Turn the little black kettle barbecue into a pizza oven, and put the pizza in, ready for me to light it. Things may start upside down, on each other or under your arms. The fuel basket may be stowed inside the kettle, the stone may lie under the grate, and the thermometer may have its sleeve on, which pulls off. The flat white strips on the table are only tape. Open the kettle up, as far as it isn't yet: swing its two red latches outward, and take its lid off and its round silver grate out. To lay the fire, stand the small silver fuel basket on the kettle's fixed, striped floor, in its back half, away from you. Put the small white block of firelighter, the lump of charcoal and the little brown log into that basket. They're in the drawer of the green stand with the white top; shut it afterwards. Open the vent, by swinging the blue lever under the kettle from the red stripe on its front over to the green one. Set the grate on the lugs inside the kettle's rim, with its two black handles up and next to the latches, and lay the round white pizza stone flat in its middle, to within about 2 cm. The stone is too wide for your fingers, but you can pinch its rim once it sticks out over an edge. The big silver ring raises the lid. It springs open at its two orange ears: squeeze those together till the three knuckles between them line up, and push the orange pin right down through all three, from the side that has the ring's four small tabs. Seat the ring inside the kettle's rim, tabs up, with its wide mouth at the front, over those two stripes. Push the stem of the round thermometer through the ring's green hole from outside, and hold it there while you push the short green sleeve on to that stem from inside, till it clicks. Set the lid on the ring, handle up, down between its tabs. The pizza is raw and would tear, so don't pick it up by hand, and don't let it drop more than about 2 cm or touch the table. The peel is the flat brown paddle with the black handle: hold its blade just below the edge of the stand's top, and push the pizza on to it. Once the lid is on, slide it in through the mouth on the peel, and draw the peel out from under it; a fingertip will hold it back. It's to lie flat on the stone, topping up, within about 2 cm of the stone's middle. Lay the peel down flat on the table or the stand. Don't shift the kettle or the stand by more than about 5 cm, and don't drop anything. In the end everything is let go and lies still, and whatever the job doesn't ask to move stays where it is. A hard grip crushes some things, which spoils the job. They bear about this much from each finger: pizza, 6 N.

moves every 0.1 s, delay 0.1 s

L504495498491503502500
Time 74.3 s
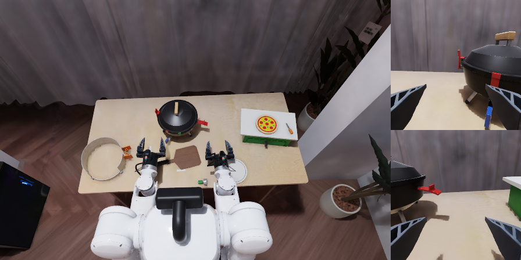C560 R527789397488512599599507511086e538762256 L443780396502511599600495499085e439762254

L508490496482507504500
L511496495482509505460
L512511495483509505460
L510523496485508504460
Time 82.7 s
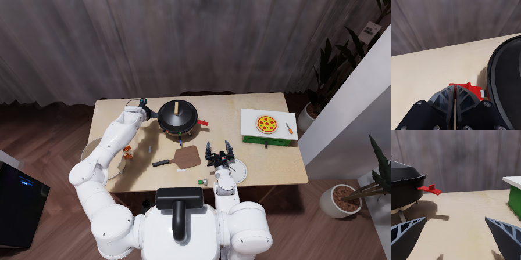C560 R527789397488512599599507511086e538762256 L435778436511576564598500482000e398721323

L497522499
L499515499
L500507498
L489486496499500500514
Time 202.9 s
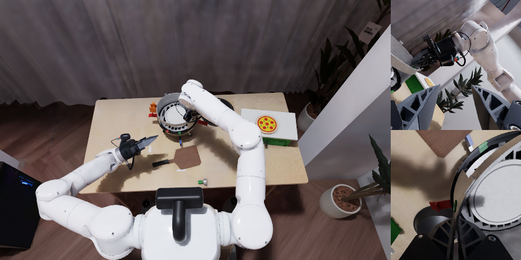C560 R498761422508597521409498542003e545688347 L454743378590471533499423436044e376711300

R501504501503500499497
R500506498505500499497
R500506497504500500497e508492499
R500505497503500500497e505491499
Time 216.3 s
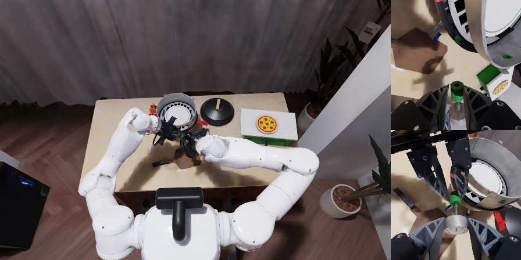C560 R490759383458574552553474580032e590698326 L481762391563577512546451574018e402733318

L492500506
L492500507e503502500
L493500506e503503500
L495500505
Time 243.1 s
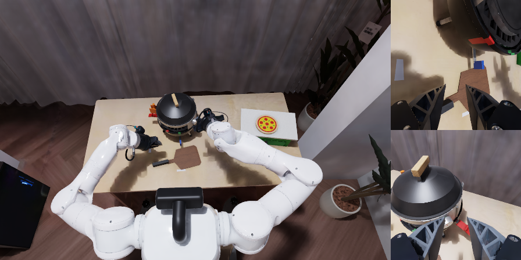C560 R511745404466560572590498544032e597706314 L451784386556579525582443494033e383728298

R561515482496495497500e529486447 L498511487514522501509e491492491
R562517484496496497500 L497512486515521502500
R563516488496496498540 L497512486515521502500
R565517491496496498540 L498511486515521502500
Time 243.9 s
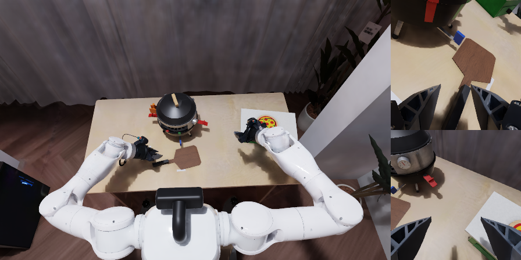C560 R560757397458569559580498559073e610696287 L450791377568570522558468425042e378722294

R567517507495497497500 L497511488517519502500
R566516510496497497500 L497511488517519501500
R563515514497496498500 L497511489515516501500
R564515516497496499500 L497510490513513501500
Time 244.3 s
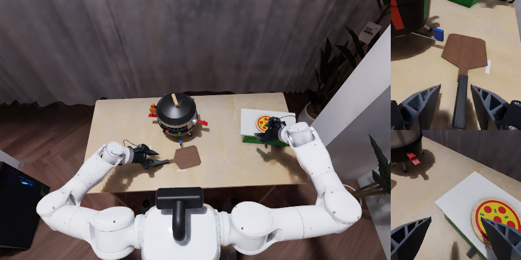C560 R585764400457574551575499566073e609698291 L450795373573566521535491407042e377720292

R555512517497497499500 L498507493508508500500
R547510517498498499500 L498505495504505500500
R530505514 L499503497502503501500
R521503509499500499500 L500502498
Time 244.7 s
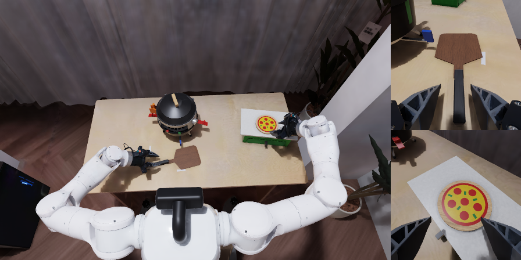C560 R604768406455576546572500569073e605702302 L449796371574564520526499404042e377720292

R509500504
R503499503
hold
hold
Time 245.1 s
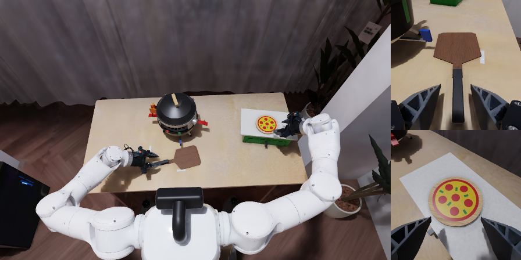C560 R605769407455577546572500569073e604703305 L449797371574564520526499403042e377721292

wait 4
L507506502
L513510503500499500500
L516510503
L509506501
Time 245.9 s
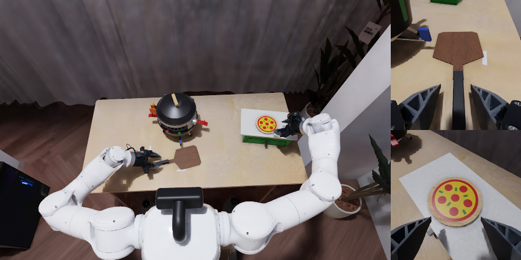C560 R605768407455577546572500569073e604703306 L454799372574564520527500404042e378723293

L507506501
L506507501
L508507501
L506506501
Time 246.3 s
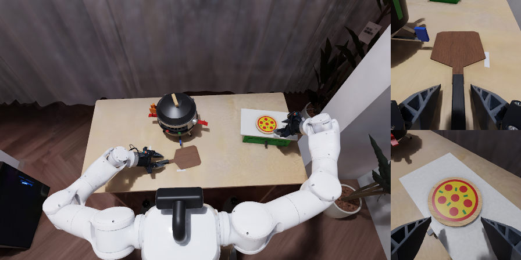C560 R605768407455577546572500569073e604703306 L456802373574565520527500404042e380725295

L506506501
L506506501
L506505500
L503503500500499500460
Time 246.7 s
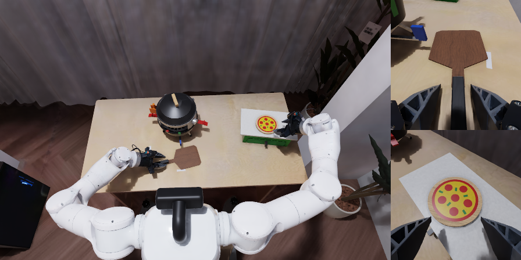C560 R605768407455577546572500569073e604703306 L458803373574565521527500404035e381726295

L501502500500499500460
L501501499500500500472
L500501499499500500484
L500501499499500500484
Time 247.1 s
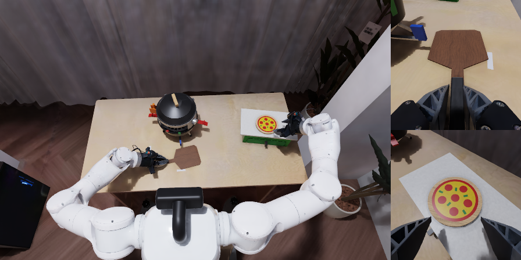C560 R605768407455577546572500569073e604703306 L458803373573565521528500404017e380725295

L500501499500500500484
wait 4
L500477500
L500454500
L500437496
L499438488
L514449486499492502490
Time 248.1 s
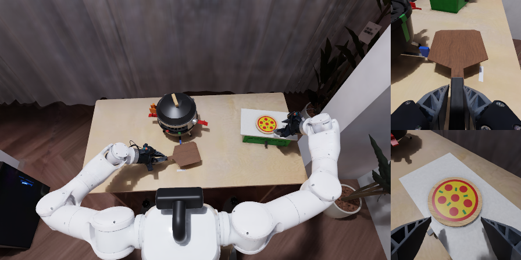C560 R605768407455577546572500569073e604703306 L457784370573565521528499404017e376719292

L531456489498482504490
L549467494498478503490
L555477502499476504490
L564483510499477502490
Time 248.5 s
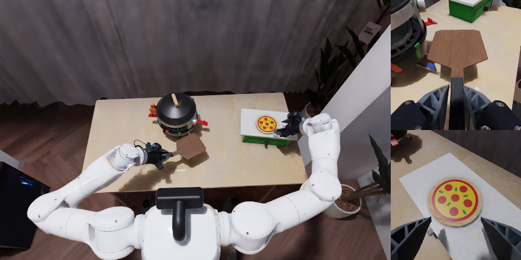C560 R605768407455577546572500569073e604703306 L474772371555572543562500421017e381724293

L569485515500477501490e569579535
L573489520500476499490e588576536
L577491523501474499490e604566535
L579496528501473499490e611549535
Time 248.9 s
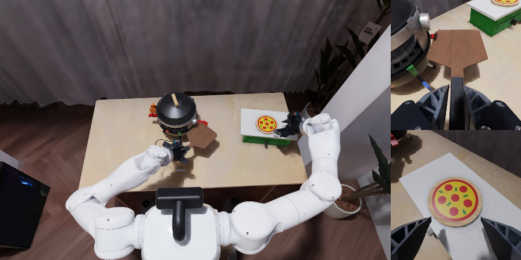C560 R605768407455577546572500569073e604703306 L494769381539571559583502444017e407743306

L583501528501473499490e614531533
L582504529502474498490e608512528
L572507528503478497490
L555514534504481499490
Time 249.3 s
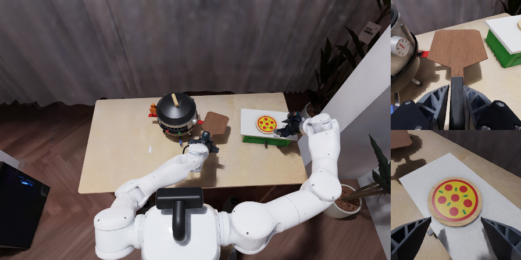C560 R605768407455577546572500569073e604703306 L520771392519568571597501474017e439749315

L553518534504484499490
L541520532502491500490
L532521529501497500490
L516515523
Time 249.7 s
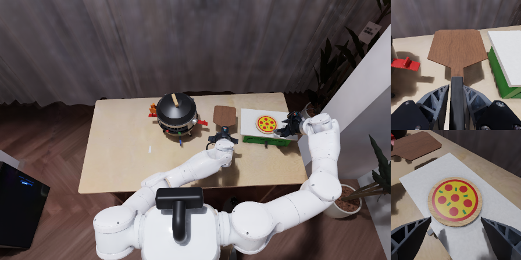C560 R605768407455577546572500569073e604703306 L537780407508565575599500489017e462742319

L510509513
L506503507
L503499503
L502498501
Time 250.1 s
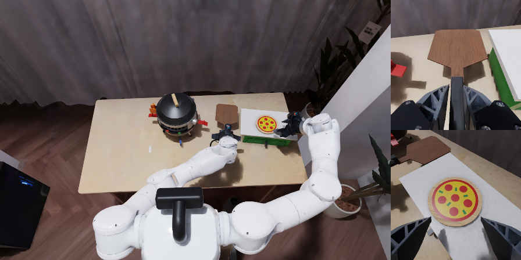C560 R605768407455577546572500569073e604703306 L539782409508565575599501489017e466739321

L502498500
L502498500
L502498501
L502498501
L502497501
L502497500
L502497500
L501498500
hold
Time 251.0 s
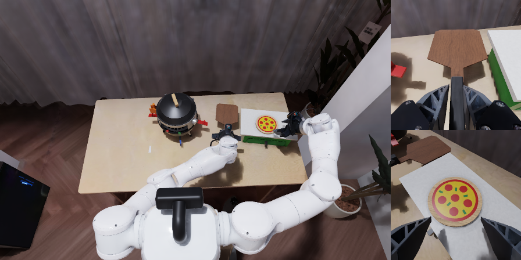C560 R605768407455577546572500569073e604703306 L539782409508565576599500489017e466738321

hold
hold
R498510501 L504498498
R496520503 L506498496
R496525501 L508498494
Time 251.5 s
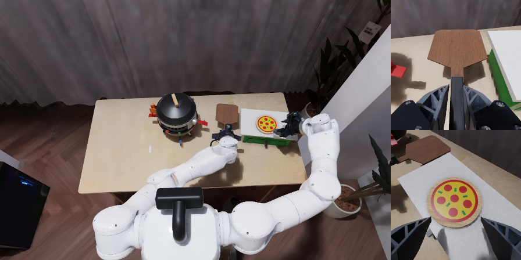C560 R604772408455577546572500570073e603704307 L540781408508565576599500489017e466738321

R497523501 L507498493
R499519500 L505499496
R500516499 L503499498
R501509498 Le498496505
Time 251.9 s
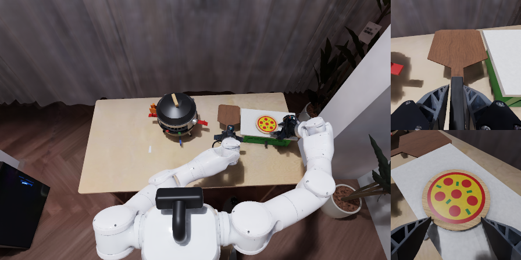C560 R604779409455577546572500570073e601706309 L542781407508565575599500489017e467738320

R501504499 Le498496505
R496501501 L500497502
R492501503 L501498501
R485500505
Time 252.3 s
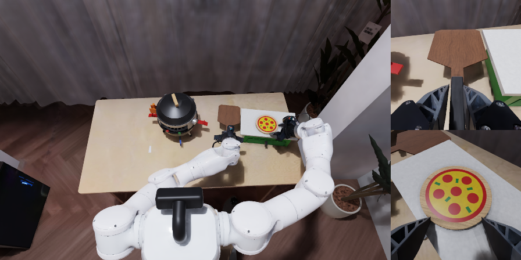C560 R602780410456577546572500569073e601707309 L542781407508565576599500489017e467737321

R481500507
R476500509
R474500510 Le498495506
R472499511 Le498494506
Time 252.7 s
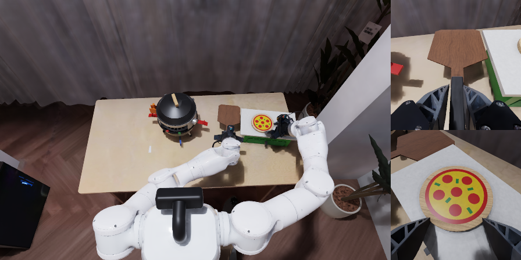C560 R593780413456577546572500569073e601707310 L542781406509565575599500489017e467737322

R473499512 L498498502
R473499512 L498500501
R473498511
R473498511
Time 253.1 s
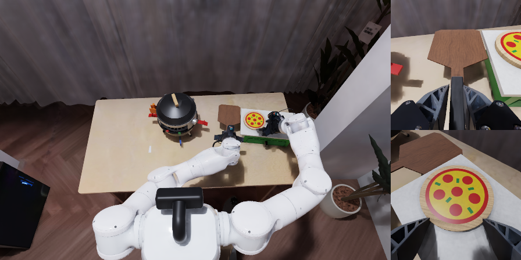C560 R583780417456577546572500569073e599708312 L542781407508565576599500489017e466736323

R472498511
R472498511
R473498511 Le498495505
R473498512 Le498495505
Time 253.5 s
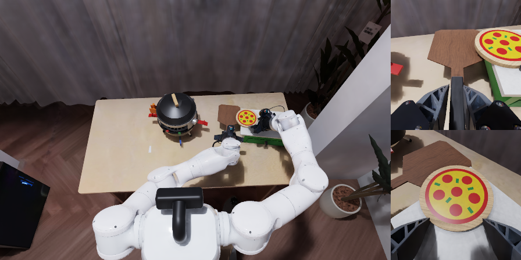C560 R573780421456577546572500569073e597709315 L542781406508565575599500489017e466736323

R473499512 L499498502
R473499511
R474498511
R476498510
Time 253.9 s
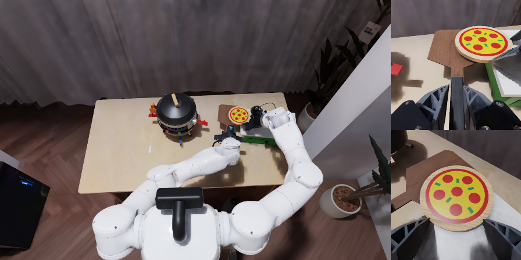C560 R563780425456577546572500569074e594710318 L542781407508565576599500489017e466735324

R479498509
R483499507
R490498504
R492498503 Le499495505
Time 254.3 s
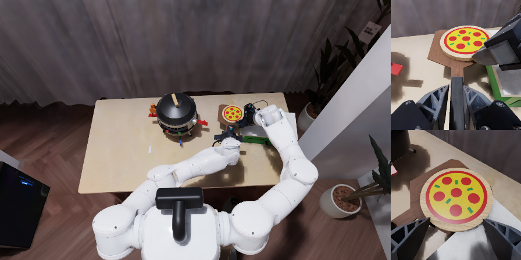C560 R558780427456577546572500570074e592711321 L542781407508565576599500489017e466735324

R492499504 Le499494505
R490499504 L500499502
R492499504 L500500500
R494499504
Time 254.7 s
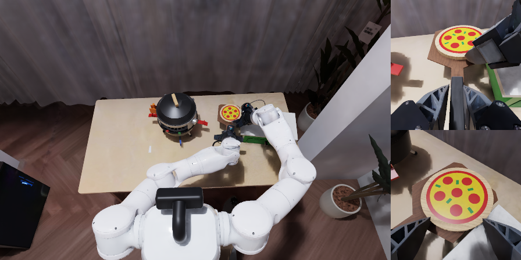C560 R555780428456577546572500570074e591711322 L542781407508565576599500489017e465734325

R493499504
R494499503
R497499502
hold
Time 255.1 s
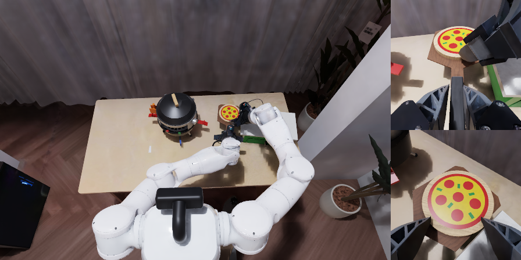C560 R552780429455577546572500570074e590712323 L541781407508565576599500489017e465734325

Re500505498
Re500505498
hold
hold
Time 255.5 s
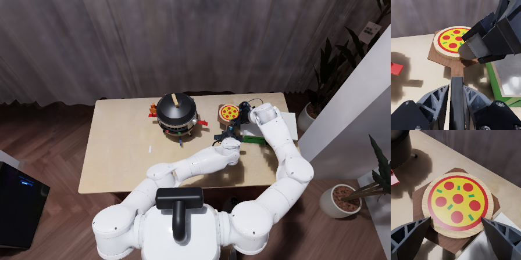C560 R552780429455577546572500569074e591711322 L542781407508565576599500489017e465734325

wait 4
R504480495
R509460490
R509452493 L490498503
R506459494 L480495506
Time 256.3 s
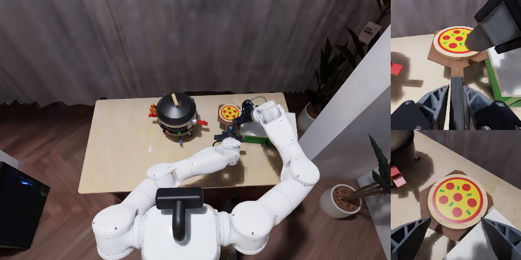C560 R556767426456577545572501569074e594708319 L540780407509565576599500488017e460735326

R503473495 L469492498500505500490
R503481498 L467489486500511500490
R500491499 L466488479500513500490
R499495500 L468488478500513499490
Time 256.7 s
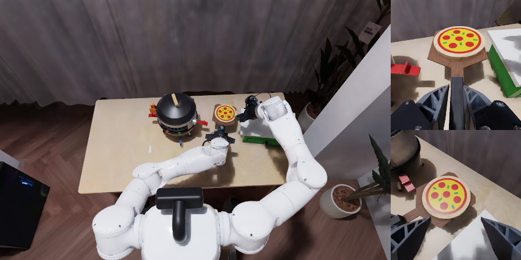C560 R557762425456577546572500569074e596706317 L529777403518565574597501476017e444738327

R499497500 L469489478500514499490
R500497501 L468491479499514500490
R500498501 L467492479500513500490
R500498501 L467492480500513499490
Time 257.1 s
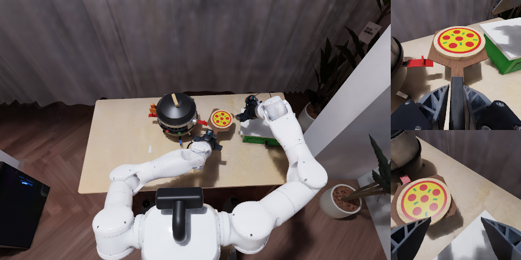C560 R557762425456577546572500569074e596705317 L516773392535565567589499455017e419737323

L466493479500513500490
L465493479500513500490e450489481
L465493479501512500490e452487478
L464496478500511500490
